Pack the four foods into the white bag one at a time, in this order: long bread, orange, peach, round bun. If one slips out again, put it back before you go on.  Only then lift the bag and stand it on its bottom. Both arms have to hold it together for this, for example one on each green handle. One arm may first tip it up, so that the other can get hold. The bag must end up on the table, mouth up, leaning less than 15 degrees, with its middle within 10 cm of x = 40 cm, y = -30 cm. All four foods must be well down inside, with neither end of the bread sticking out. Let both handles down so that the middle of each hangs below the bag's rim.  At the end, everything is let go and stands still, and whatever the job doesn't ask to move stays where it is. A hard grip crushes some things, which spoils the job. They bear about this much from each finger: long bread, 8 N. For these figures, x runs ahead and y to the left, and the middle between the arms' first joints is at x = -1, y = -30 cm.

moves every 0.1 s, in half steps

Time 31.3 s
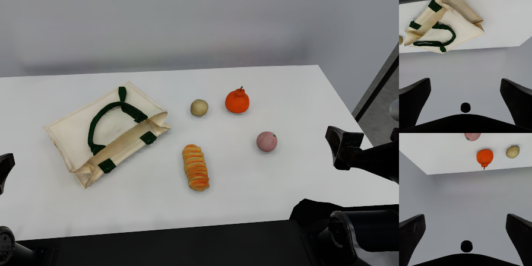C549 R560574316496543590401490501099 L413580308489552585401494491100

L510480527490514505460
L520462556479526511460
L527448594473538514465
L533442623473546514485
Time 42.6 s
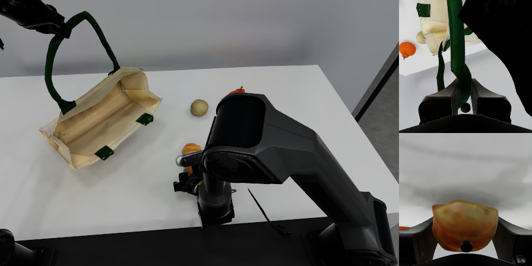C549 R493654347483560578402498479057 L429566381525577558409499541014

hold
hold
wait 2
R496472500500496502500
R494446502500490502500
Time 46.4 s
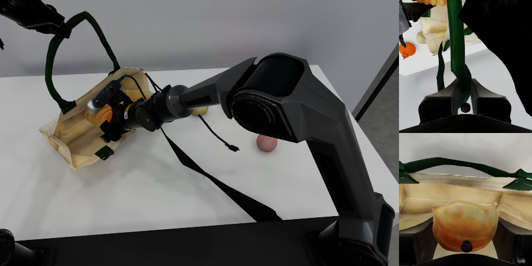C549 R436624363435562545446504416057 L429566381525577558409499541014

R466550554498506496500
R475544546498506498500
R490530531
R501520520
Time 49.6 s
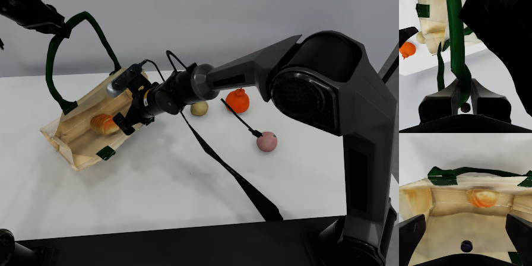C549 R456615366446569548437504423099 L429566381525577558409499540014

R636526586478534478500
R635526580475534480500
R635516572475534482500
R637510568475534484500
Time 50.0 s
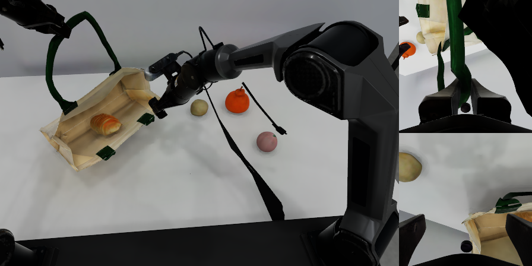C549 R478620380464581547423503436099 L429566381525577558409499540014

R642510556475534484500
R645510549473534486500
R648508537473536488500
R648506529471536490500
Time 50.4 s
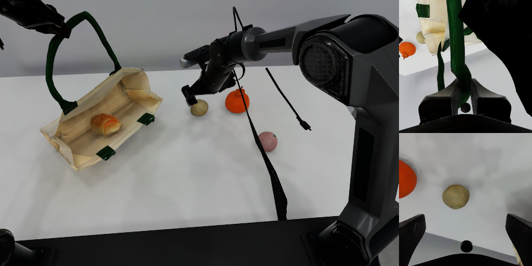C549 R502622389481590540412502453099 L429566381525577558409499540014

R651504517469536490500
R652500507469536492500
R637510522468534494500
R622518539468534496500
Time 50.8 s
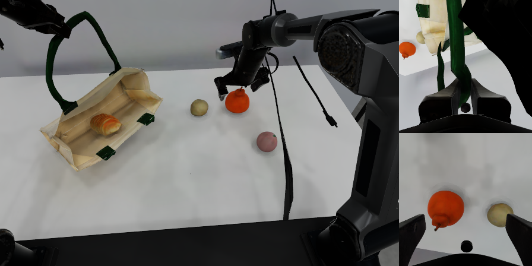C549 R526622393493596528404501473099 L429566381525577558409499540014

R568534561478522498500
R523552568484510499500
R494552556492504501500
R483544541494500502500
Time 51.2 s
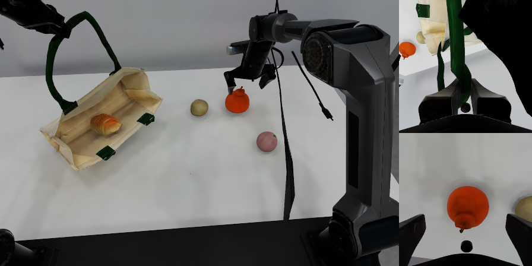C549 R532629405496597523402501480099 L429566381525577558409499540014

R487528519
R490514505
R492506495
R492504493
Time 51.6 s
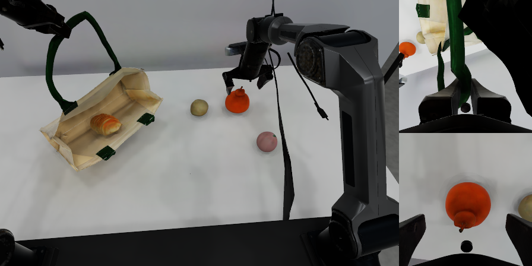C549 R532631407496597522402501480099 L429566381525577558409499540014

R492506493
R492506493
R494506494
R496504496
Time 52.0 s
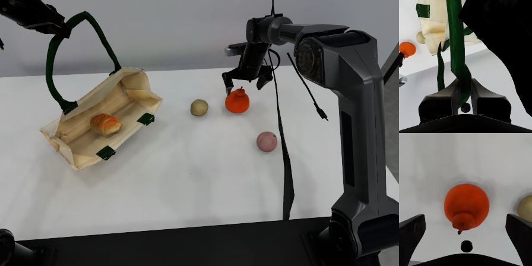C549 R531631407495598521402500480099 L429566381525577558409499540014

hold
hold
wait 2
R498530506
R495560512
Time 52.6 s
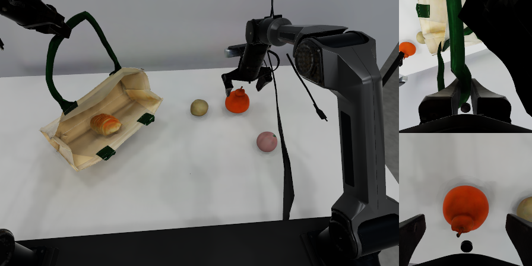C549 R531632406495598520402499480099 L429566381525577558409499540014

R492582524
R490590533
R489572539
R489550539
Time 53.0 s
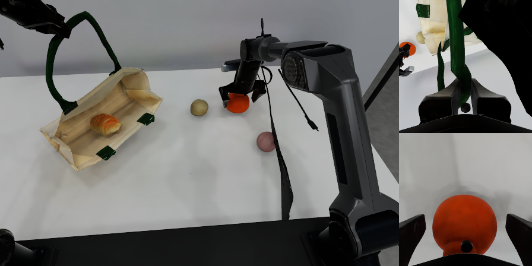C549 R530648410496598518402500480099 L429566381525577558409499540014

R492522527506500500500
R495506518
R499498510504500500460
R499496510504500500460
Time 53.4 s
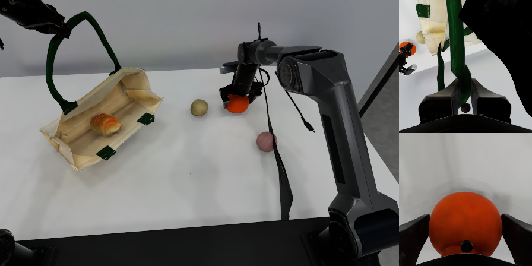C549 R529651412496598519402500480081 L429566381525577558409499540014

R501496508504500500460
R502496506504500500460
R502496506504500500460
R502498504502500500460
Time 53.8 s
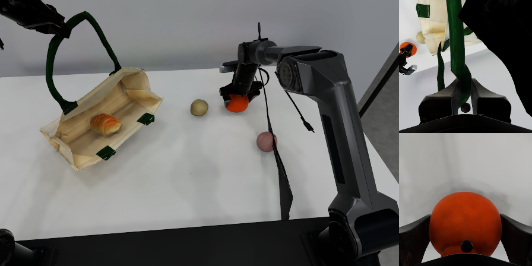C549 R529651413495598520402499480076 L429566381525577558409499540014

hold
hold
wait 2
R523486484
R546474469
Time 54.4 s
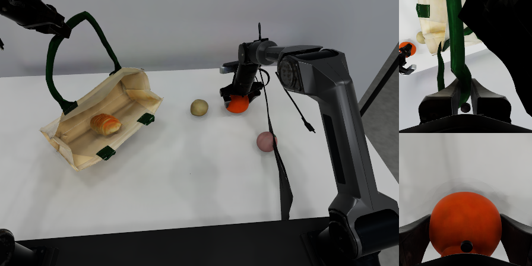C549 R529651412495598520402500479076 L429566381525577558409499540014

R568456445502500502490
R583442430506502502490
R521436435519494509490
R452438448529486514490
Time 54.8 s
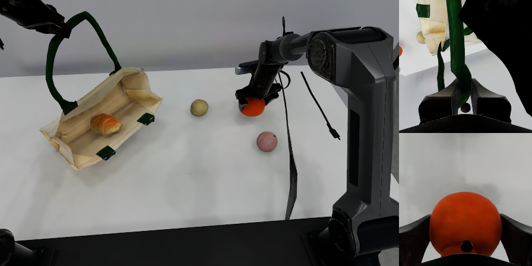C549 R539642399493597523403499477076 L429566381525577558409499540014

R390446470535482519490
R357452484535480519490
R351454485535482519490
R355454482533482520490
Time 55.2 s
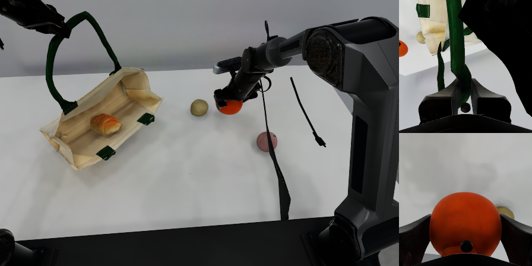C549 R517635395481590539407495465076 L429566381525577558409499540014

R362452472532484522490
R364448464530486522490
R369444454532486522490
R371442449530486522490
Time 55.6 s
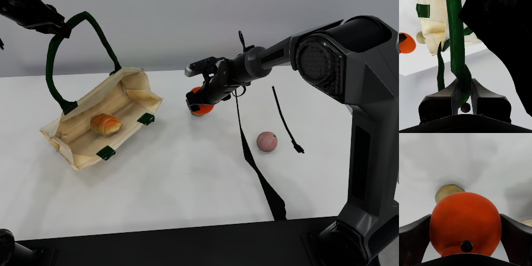C549 R497629389469581549411493455076 L429566381525577558409499540014

R378438439530488524490
R385436432530490526490
R393432422530492528490
R402430417530492528490
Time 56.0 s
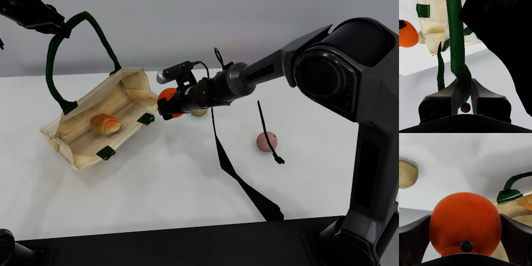C549 R475619376453566559417489445076 L429566381525577558409499540014

R414426410532492526490
R423424402532494526490
R424438420532496526490
R422454442530500526490
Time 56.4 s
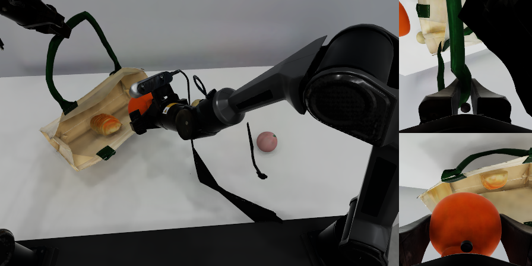C549 R460608360441548565422488438076 L429566381525577558409499540014

R430488495521502520490
R441522540511506511490
R447542568504508506490
R450546579502508504490
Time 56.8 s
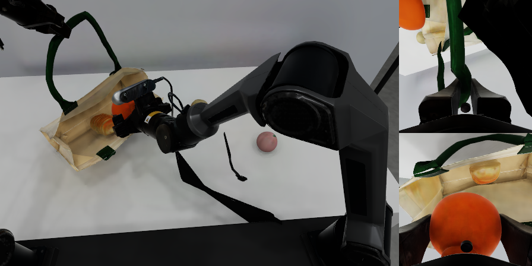C549 R451611363440541569422489439076 L429566381525577558409499540014

R452544583504508504490
R452544583502508502490
R452546579502508502490
R454548575500506500490
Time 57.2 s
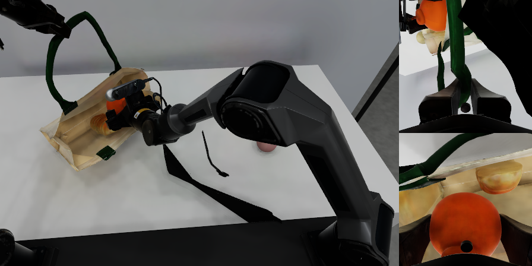C549 R441620377442538572420488442076 L429566381525577558409499540014

R463542564
R472536554498506500490
R485520535
R495510520
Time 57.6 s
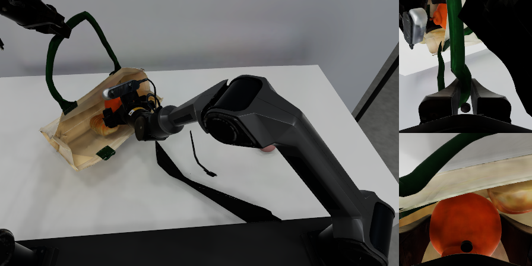C549 R436626384444539573418488444076 L429566381525577558409499540014

R499504512
R501500510
R501500508
R501500508
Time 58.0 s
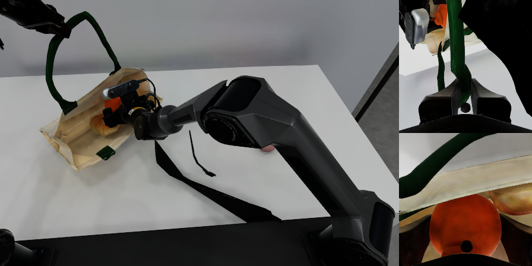C549 R436626384444539573418488444076 L429566381525577558409499540014

R502500506
hold
hold
hold
hold
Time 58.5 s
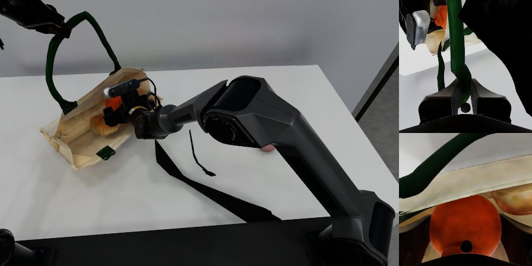C549 R436626385445539573418488444076 L429566381525577558409499540014

R500500500500500500516
R500500500500500500516
R500500500500500500513
hold
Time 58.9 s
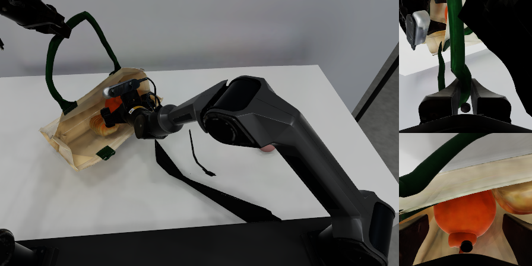C549 R436626385444539574418488444091 L429566381525577558409499540014

hold
hold
R514482475500498500500
R528464452500496500500
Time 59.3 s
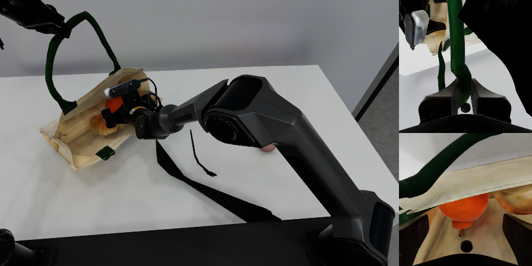C549 R438626384445540573418488445091 L429566381525577558409499540014

R544438421502492500500
R547412399504490502500
R570416413504492500500
R595432435502498498500
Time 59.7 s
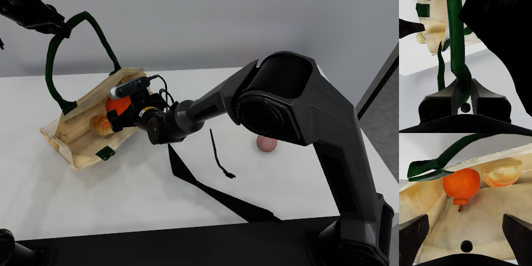C549 R448614370443541571419489442091 L429566381525577558409499540014

R619472487503506492493
R633504526501514490493
R639524548499518488500
R641532550499518488500
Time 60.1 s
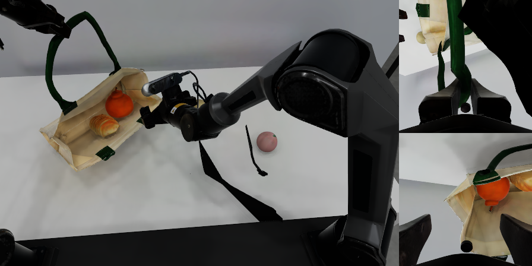C549 R470615374452545575415495448084 L429566381525577558409499540014

R639532540497518488500
R640532532497518490500
R641532520495518490500
R641534512493518489500
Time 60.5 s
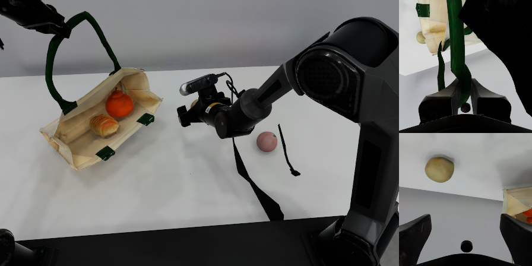C549 R495622380464552578409500459084 L429566381525577558409499540014

R642534498491516491500
R641536488491516491500
R638536472488516495500
R635536462486518495500
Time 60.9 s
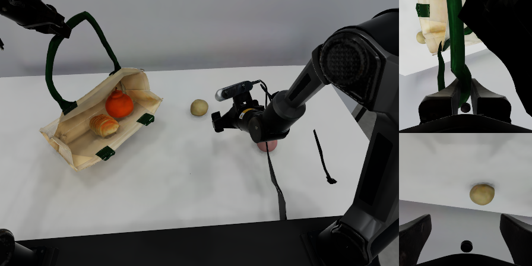C549 R516628379475558577405502468084 L429566381525577558409499540014

R630536447484518497500
R627536437484518499500
R609532428484516503500
R592528424484516505500
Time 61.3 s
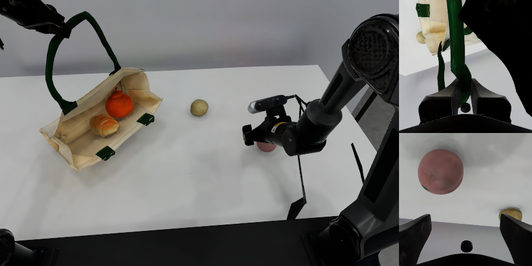C549 R539635370485567573402502479084 L429566381525577558409499541014

R567520429486512505500
R553516436488510505500
R529508458494506506500
R510502479
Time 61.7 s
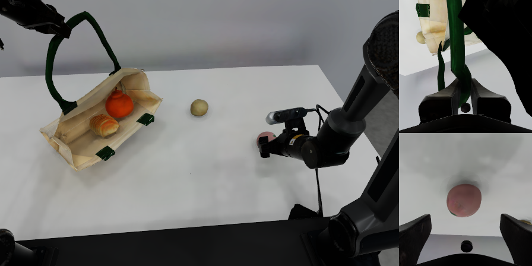C549 R549638360489572568401498486084 L429566381525577558409499541014

R499498492
R496496494
R496498494
R497498492
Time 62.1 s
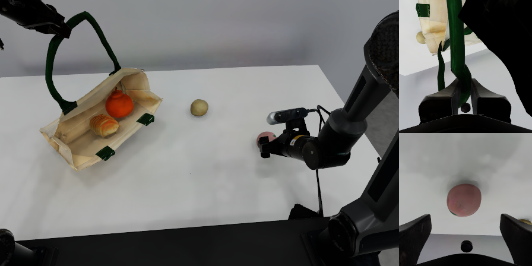C549 R549638360489572569401497486084 L429566381525577558409499541014

R498498494
R498498496
hold
hold
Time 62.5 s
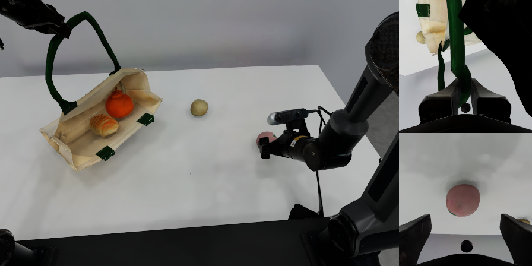C549 R549638359488572569401497486084 L429566381525577558409499541014

hold
R498520522
R497540546
R494562562
R493572568
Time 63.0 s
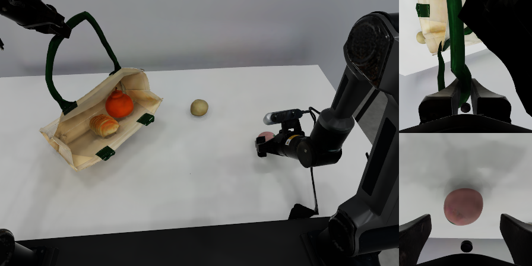C549 R548644365488572568401496486084 L429566381525577558409499541014

R494564556
R495554544
R496532526
R499518514
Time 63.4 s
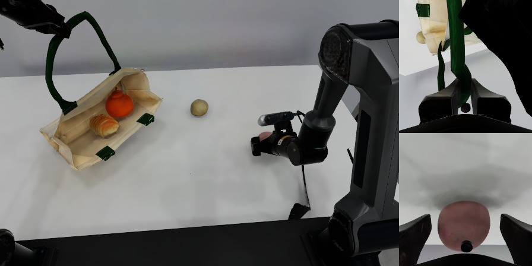C549 R548652371488572569401496487084 L429566381525577558409499541014

R500508506500500498460
R500506504500500498460
R500506504500500498460
R500506504500500498460
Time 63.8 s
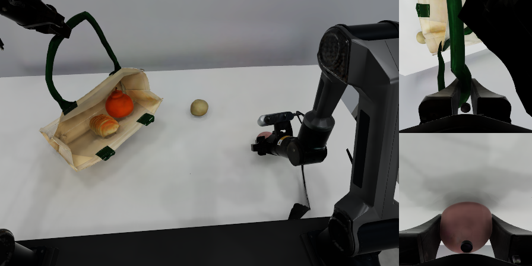C549 R547652371488572569401496487052 L429566381525577558409499541014

R500504504500500498460
R502502502500500498460
hold
hold
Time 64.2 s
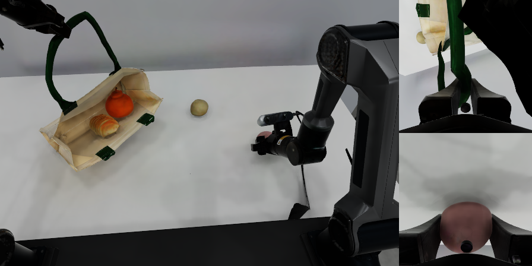C549 R548652372488571569401497487052 L429566381525577558409499541014

hold
hold
R496474502
R494444504
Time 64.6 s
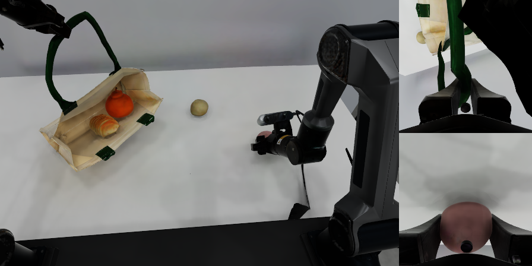C549 R547651372489571569401497487052 L429566381525577558409499541014

R453432519500486500490
R412434530502474500490
R375450533502466498490
R361458532504464498490
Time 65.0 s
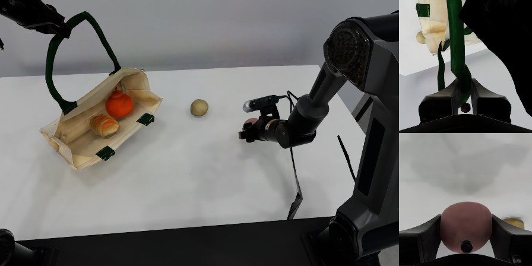C549 R533642377480571568404498473052 L429566381525577558409499541014

R356464522504464500490
R357464514504466500490
R356462502504466500490
R356462494504466500490
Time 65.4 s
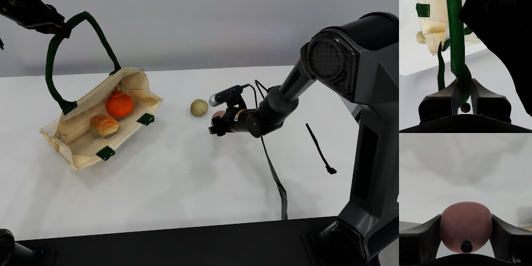C549 R509637378466569564411499454052 L429566381525577558409499541014

R357460482504468500490
R360460474502468500490
R362460462502468500490
R365460456502470500490
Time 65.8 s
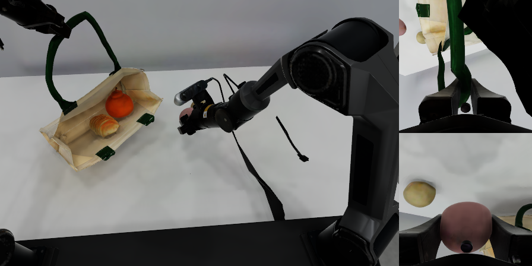C549 R488632375456568559420500440052 L429566381525577558409499541014

R370460444502470500490
R372460439502470500490
R379460429500470500490
R381460423500472500490
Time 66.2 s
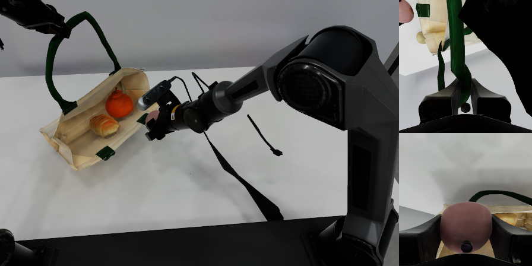C549 R464625363444566550434501425052 L429566381525577558409499541014

R386460418500472500490
R388460412500472500490
R389476424500474500490
R390492438500478500490
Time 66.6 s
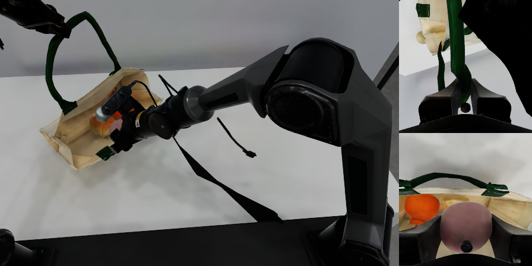C549 R447620350437566541446501416052 L429566381525577558409499541014

R402520471500486500490
R414540498500494498490
R426552521
R432554529
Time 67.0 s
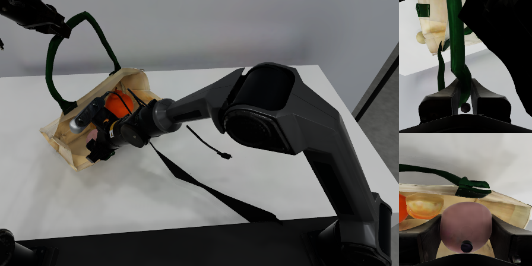C549 R430627348434566536452500412052 L429566381525577558409499541014

R446542528
R456530523
R475512512
R490504505
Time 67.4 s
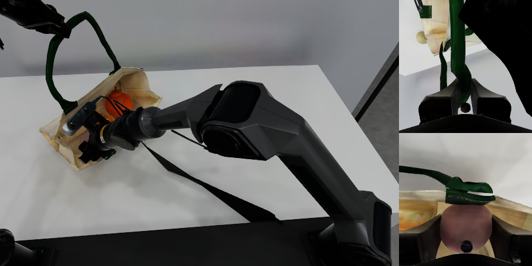C549 R423633351434566537451501413052 L429566381525577558409499541014

hold
hold
R502498502
R502498502
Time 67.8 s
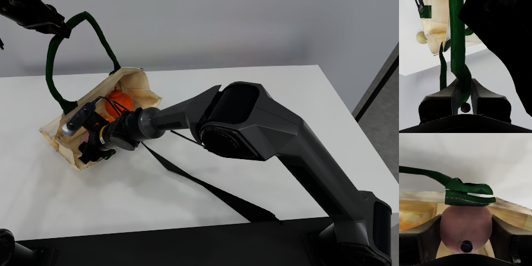C549 R423633351435566537451501413052 L429566381525577558409499541014

R502498502
hold
hold
R502498500502500500516
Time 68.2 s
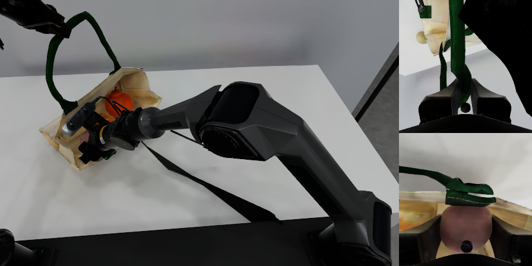C549 R423633351435566538451501413053 L429566381525577558409499541014

R502498500502500500516
R500498500502500502513
hold
hold
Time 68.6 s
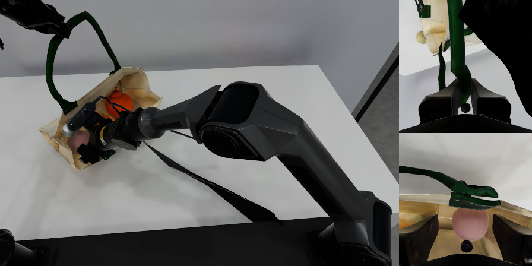C549 R423634352435566538451502413066 L429566381525577558409499541014

R498496498
R521474489
R542452479498498502500
R574422475498502502500
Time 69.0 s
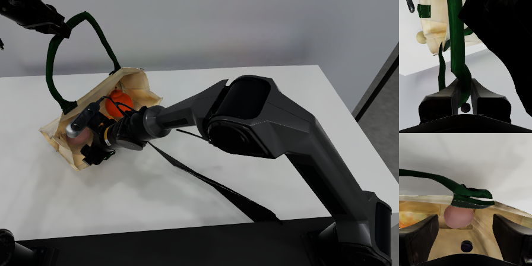C549 R427632350436567538451502413066 L429566381525577558409499541014

R594400481
R611414518500514502518
R622436555500522500518
R626466589498530500509
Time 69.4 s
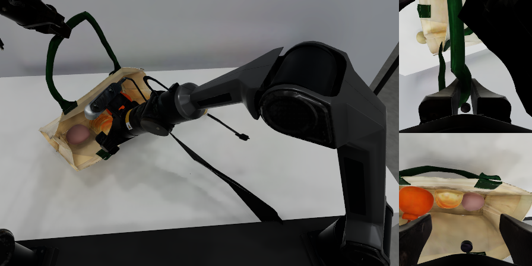C549 R445617351438566542445501416084 L429566381525577558409499541014

R629486604496534498500
R629494604496534498500
R629496598496534498500
R634496588496534500500
